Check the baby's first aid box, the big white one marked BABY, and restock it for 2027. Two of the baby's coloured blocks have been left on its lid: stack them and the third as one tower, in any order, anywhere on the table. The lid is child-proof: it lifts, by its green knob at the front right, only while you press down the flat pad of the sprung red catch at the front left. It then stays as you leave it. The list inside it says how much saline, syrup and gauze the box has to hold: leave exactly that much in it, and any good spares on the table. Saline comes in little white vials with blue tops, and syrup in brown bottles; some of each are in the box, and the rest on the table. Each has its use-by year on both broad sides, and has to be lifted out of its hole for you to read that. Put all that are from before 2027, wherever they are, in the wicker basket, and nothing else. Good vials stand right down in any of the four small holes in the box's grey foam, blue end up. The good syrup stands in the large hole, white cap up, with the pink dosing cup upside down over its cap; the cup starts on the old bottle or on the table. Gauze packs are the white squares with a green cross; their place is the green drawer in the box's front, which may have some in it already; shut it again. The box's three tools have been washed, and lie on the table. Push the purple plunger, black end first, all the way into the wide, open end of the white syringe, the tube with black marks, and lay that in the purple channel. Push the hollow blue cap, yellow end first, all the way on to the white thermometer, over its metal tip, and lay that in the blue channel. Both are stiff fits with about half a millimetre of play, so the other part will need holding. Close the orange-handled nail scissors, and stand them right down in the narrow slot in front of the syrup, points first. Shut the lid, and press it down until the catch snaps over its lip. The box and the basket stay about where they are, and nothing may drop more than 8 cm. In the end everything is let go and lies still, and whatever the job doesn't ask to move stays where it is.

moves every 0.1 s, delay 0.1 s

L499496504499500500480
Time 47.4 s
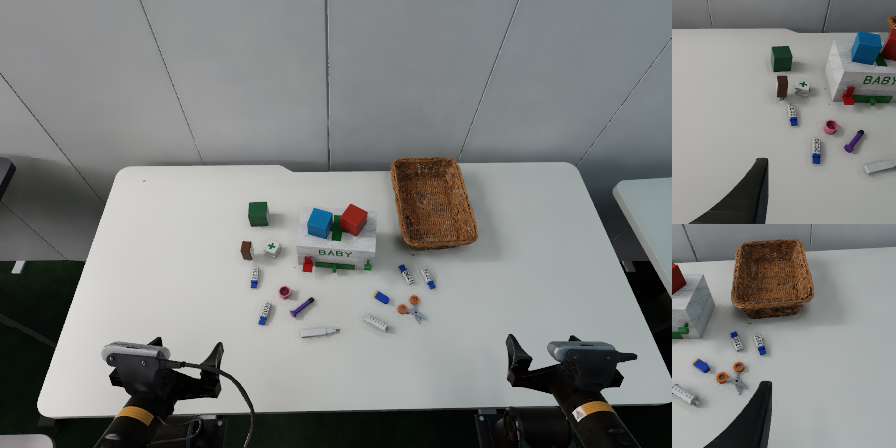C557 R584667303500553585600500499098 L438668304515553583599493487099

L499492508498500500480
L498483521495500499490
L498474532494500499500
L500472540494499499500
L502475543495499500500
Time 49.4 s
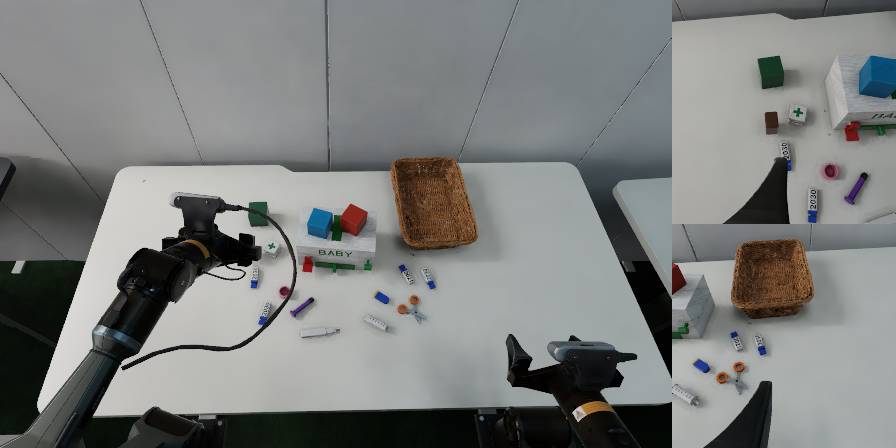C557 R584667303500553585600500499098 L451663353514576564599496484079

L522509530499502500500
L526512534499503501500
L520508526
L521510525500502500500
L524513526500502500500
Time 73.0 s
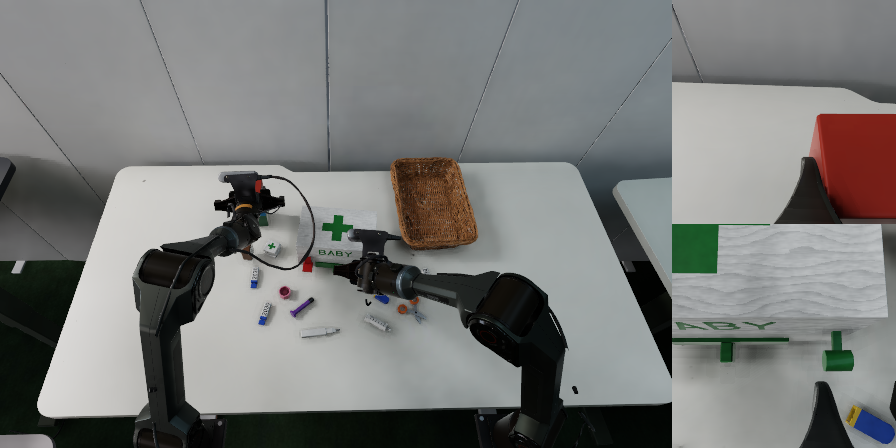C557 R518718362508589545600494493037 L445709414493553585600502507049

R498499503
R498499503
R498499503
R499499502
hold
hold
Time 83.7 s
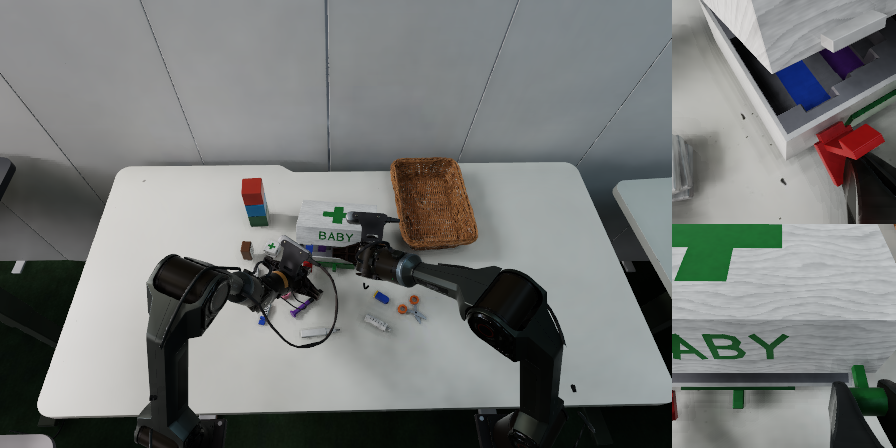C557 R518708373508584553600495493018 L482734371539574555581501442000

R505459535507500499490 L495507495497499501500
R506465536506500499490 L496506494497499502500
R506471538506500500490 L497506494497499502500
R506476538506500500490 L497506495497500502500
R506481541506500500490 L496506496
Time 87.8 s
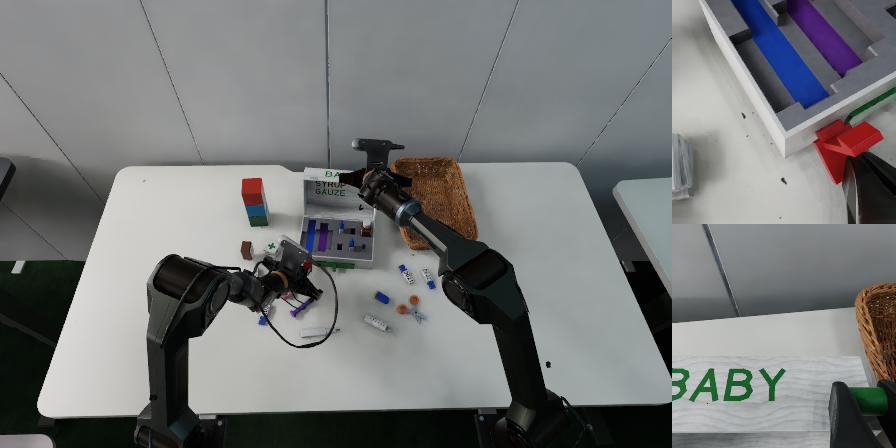C557 R521694415509571569600495493018 L482734371539574555581501442000

R501499500500500500529 L497506495
R500500499499500500520 L497506495
R492503495 L497505496
R490503494 L496505496
R491503494 L496506496
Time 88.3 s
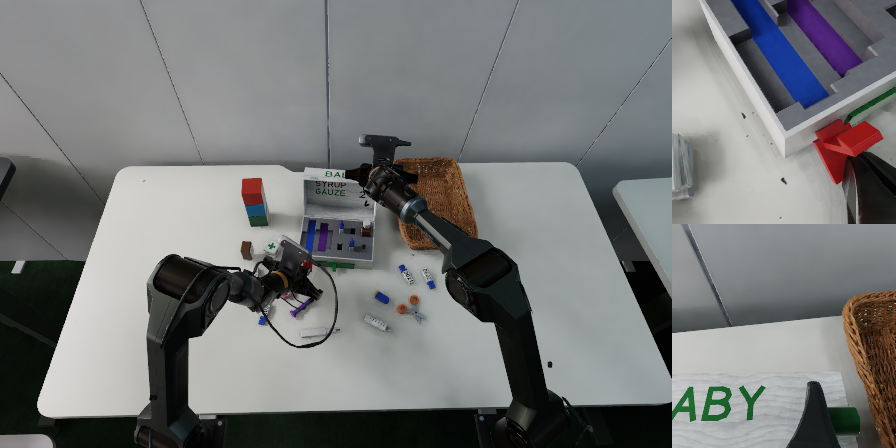C557 R524693417510571570599495491046 L482734371539574555581501442000

R493503495 L497506495
R496502497 L497505495
R499502499 L497505495
R500502500 L496506496
R501502500 L496506496
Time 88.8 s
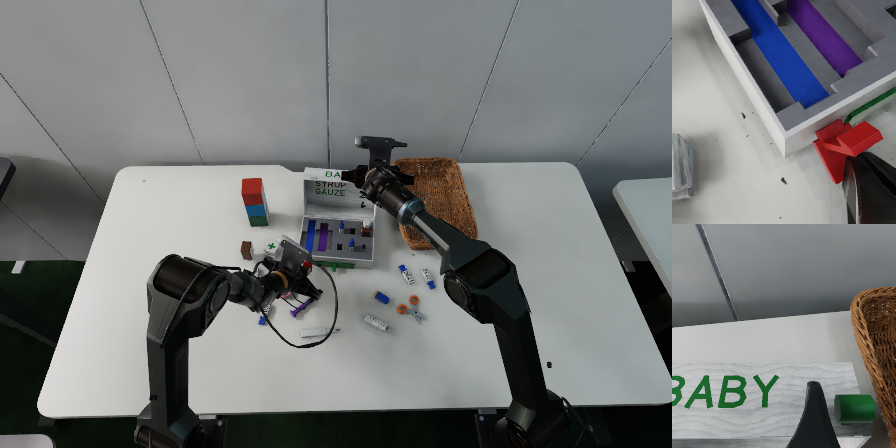C557 R522693416509571570600496492046 L482734371539574555581501442000

R501503500 L496506495
R500502500 L497505495
R500502500 L497505495
L497506495
L497505496
L496505496
L496506496
R499496496 L496502495
R497493492 L496499495498499501500
R493492484 L495490495499499500500
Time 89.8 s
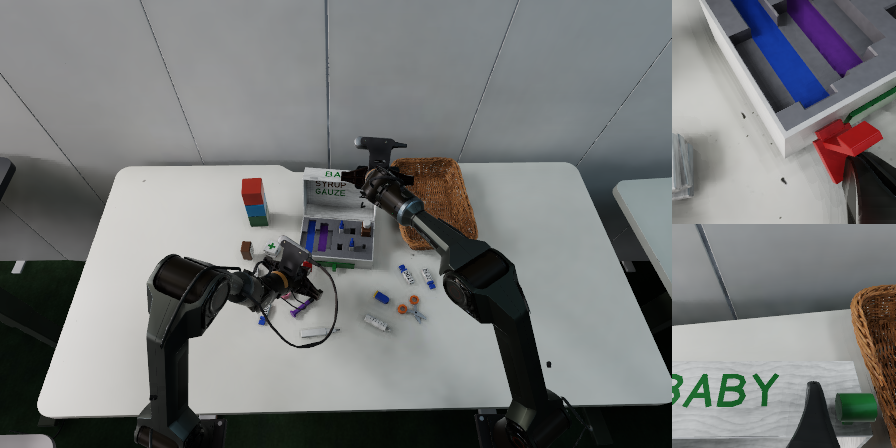C557 R522693415509572569600495492046 L482734371538574555581501442000

R491491477499500500500 L495481496501500499500
R484501473496500501483 L494468502505502497500
R480510472494500501483 L495457510510503494500
R485511479495500501491 L498460512510503494500
R484519480494501501500 L499463512511505493530
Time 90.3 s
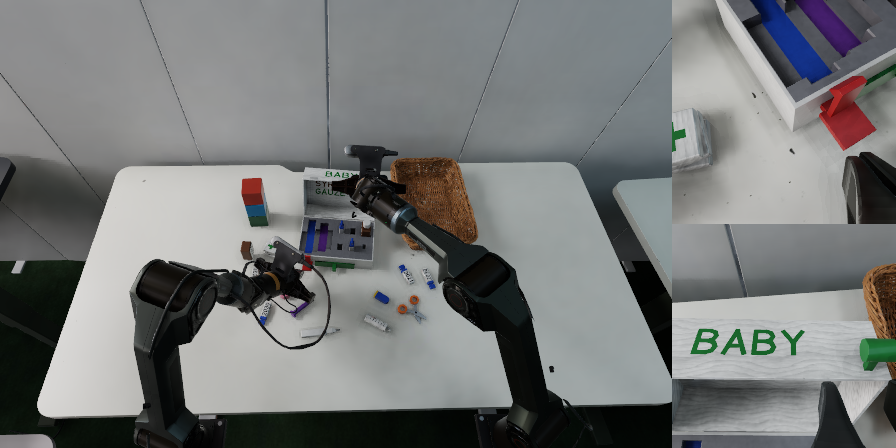C557 R515694406508575566600495494029 L477730368538575554580502440000

R483526481494501501500 L500463512513507492530
R479533479492501501500 L500461512514509491519
R485527484494501501500 L502466511512507492500
R487526485494501500500 L504467512511509491500
R488522486495502501500 L505467512511510490500
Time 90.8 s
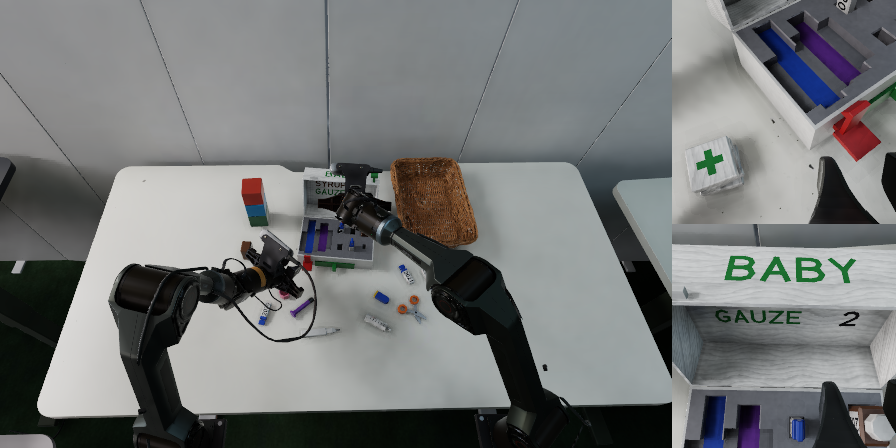C557 R508703399507580560600495495029 L474723370547568556575503434029

R488521486495502500500 L505466512511511490500
R490516489496501501500 L506469512511509491500
R492511491 L506471515510510490500
R494508494498501501500 L506473517510511490500
R495508494 L506474517509512490500
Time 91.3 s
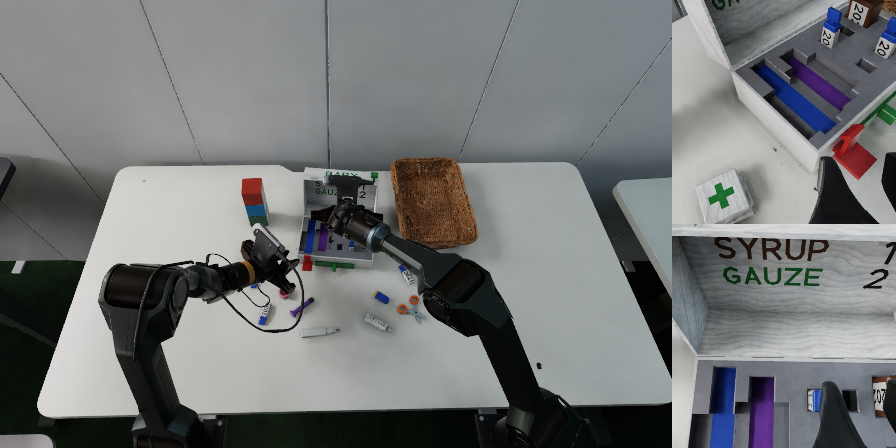C557 R505709395507583556600495494029 L474718374560559554566502425029

R496508495 L506476514508510492500
R497504496 L505478512507510492500
R499502498 L504480511506510492500
R500502498 L503481512506511492500
R500502499 L502482510505509493500
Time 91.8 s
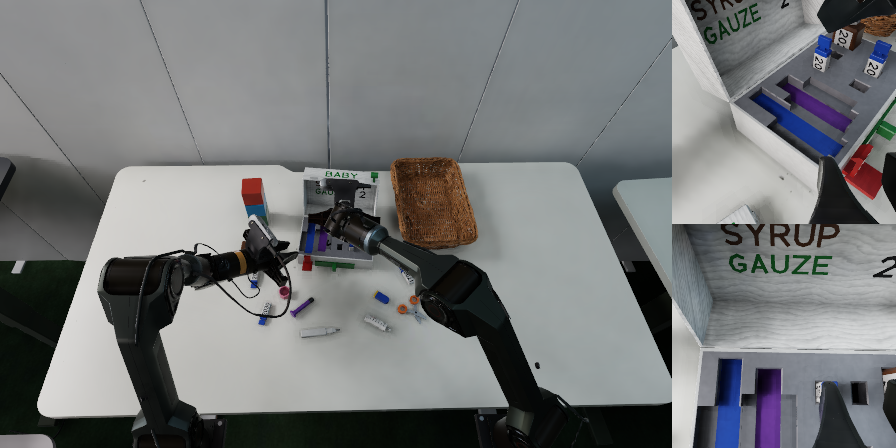C557 R503711394507583555600495495029 L474716377571552548556500417029

R500502499 L502482508505508494500
R500502499 L503482505504506495500
L505483504504504496500
L505483504504502496500
L505483504504502496500
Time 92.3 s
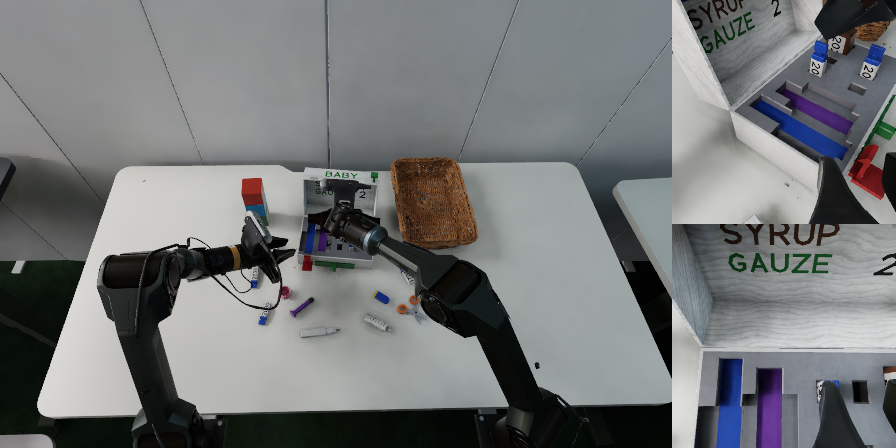C557 R503711394507583555600495494029 L473716378574550544552499414029

L505483504504502496500
L503485504504501497500
L502490503503500498500
L501493502
L500495502
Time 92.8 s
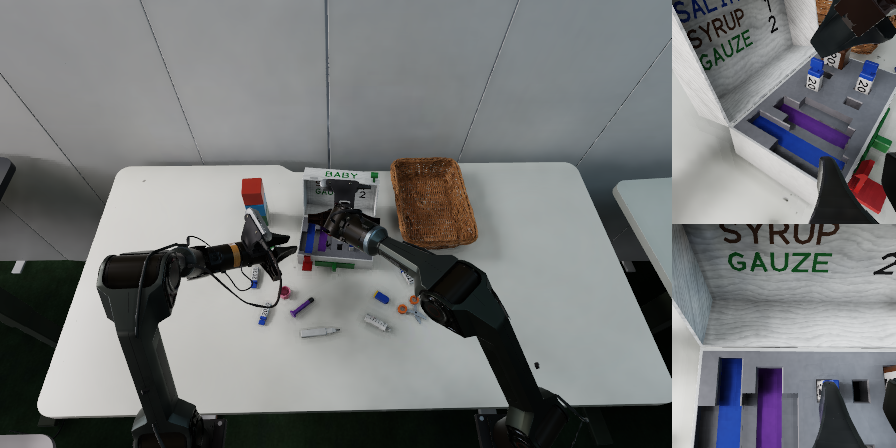C557 R503711394507583555600495494029 L475713379577546544550500413029

L500497502
L500498501
hold
hold
hold
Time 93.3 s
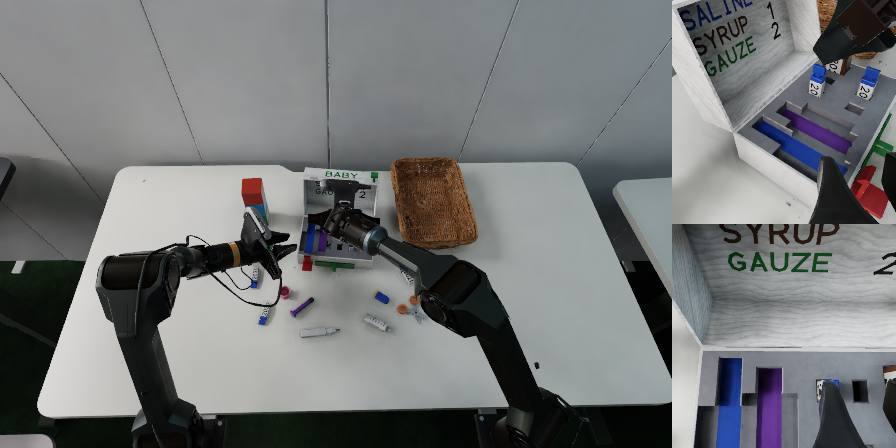C557 R503711394507583555600495494029 L474712380577546545551500414029

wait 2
R499502501
R498505503
R496508505
R494509508500501500500
R495509508
R497509507
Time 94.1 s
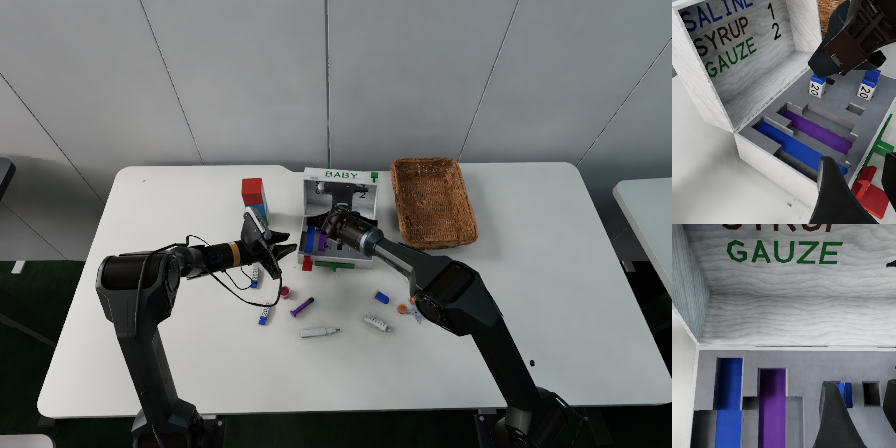C557 R502716395508584554600494493029 L474712380577545546551501414029

R498506504
R499504504
R499503504
R499503505
R499505505
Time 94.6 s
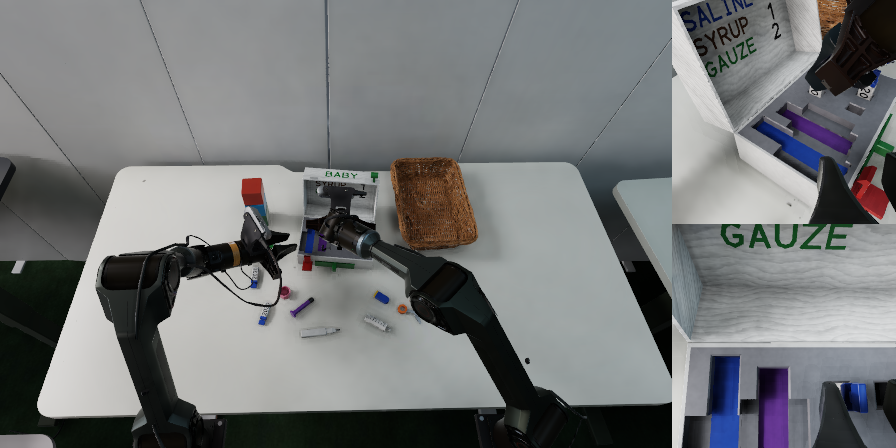C557 R502720395510584553599493492029 L474712380577546545551500414029

R499505505
R499505504
R499503504
R500502504
R500500504
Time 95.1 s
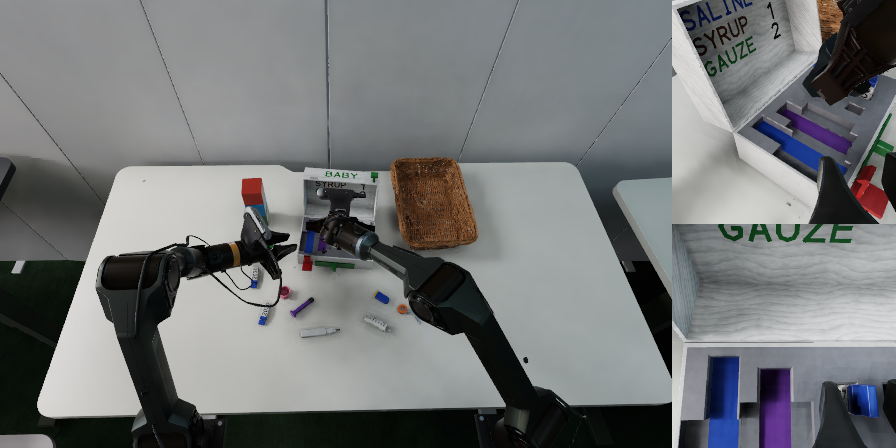C557 R502722395510584554599493492029 L474712380577546545551500414029

R500499504
R500499504
R500499504
R500499503500499501472
R500500502500500501472
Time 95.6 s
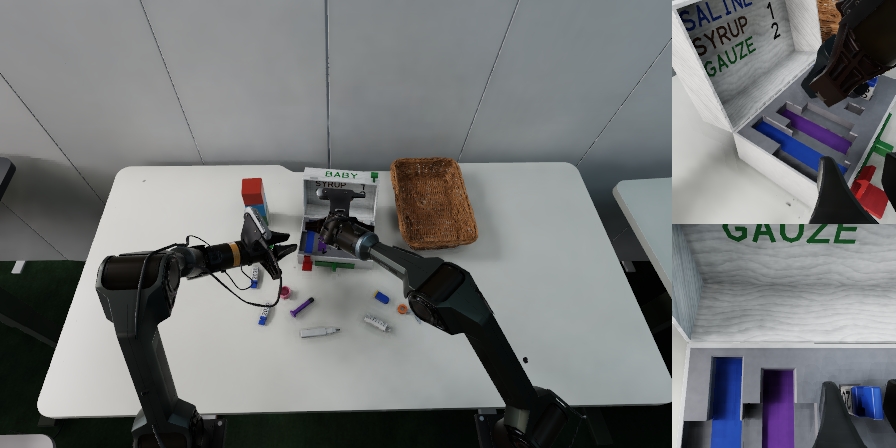C557 R501721396508584554600494493014 L475712380577546545551500414029

R500500501500500501487
R500500500500500501491
R500500500500500500491
R500500500500500500491
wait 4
R500496500
R500493501
R499485500
R499477500
R499475500
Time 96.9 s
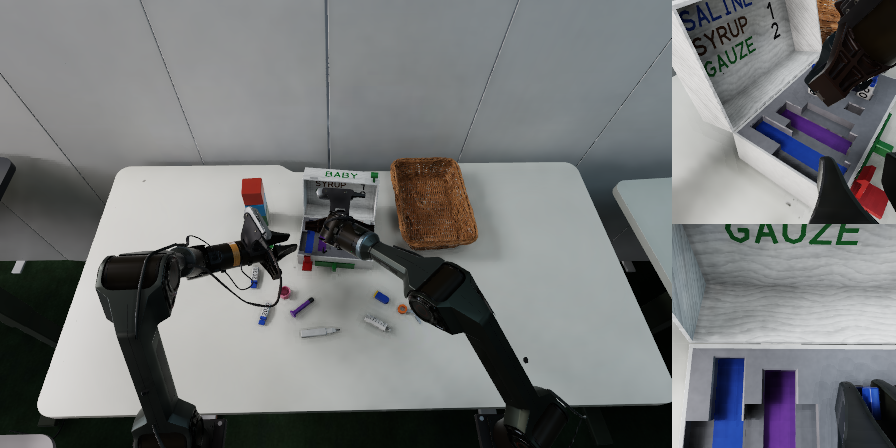C557 R501721396508584554600494494010 L475712380577546545551500414029

R498474500
R498481500
R499486500
R500489500
R499489500
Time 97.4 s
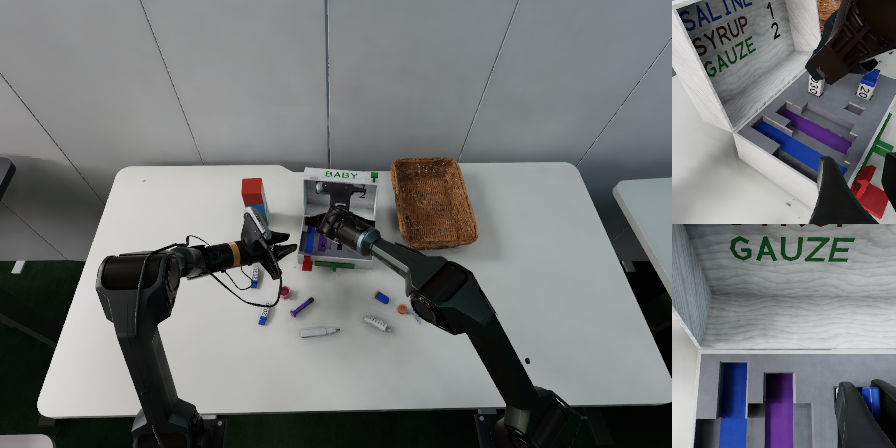C557 R501717396508584554600495493010 L475712380577546545551500414029

R499489500
R500490500
R500492500
R499495500
R499498500
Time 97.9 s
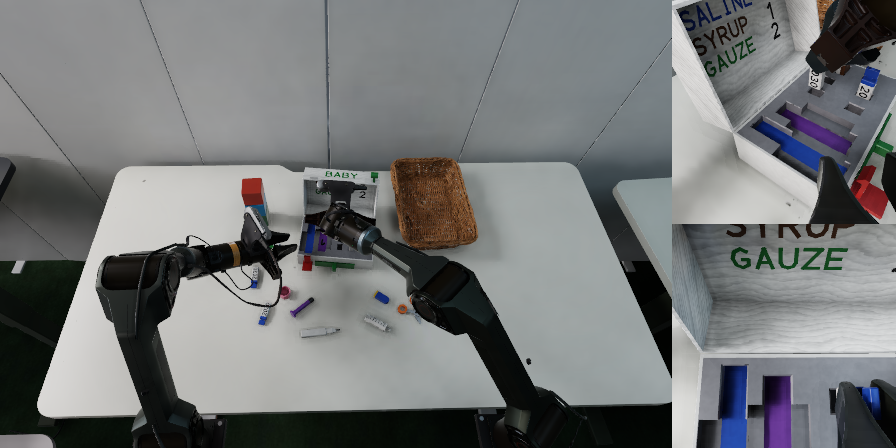C557 R502714396509584554600495493010 L475712380577546545551500414029

hold
hold
hold
R500501498500499501491
R501503498
R501504497500499502491
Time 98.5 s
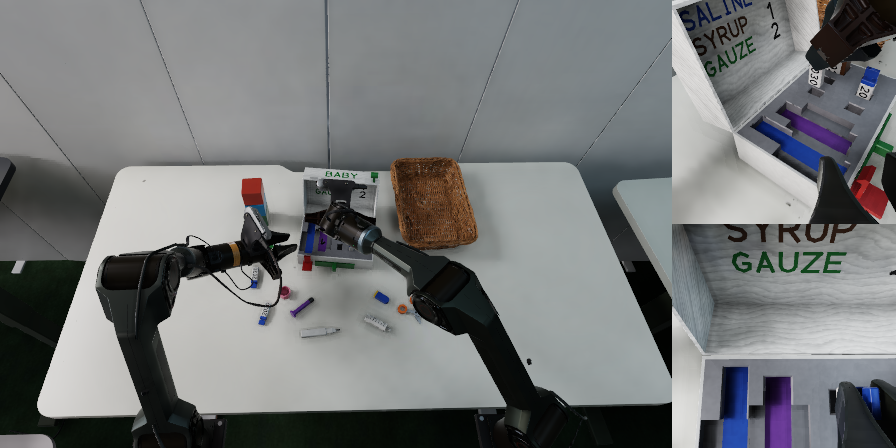C557 R502714396508584554600495493010 L475712380577546545551500414029

R501506497
R501506498
R501506500
R501508500
R500511499
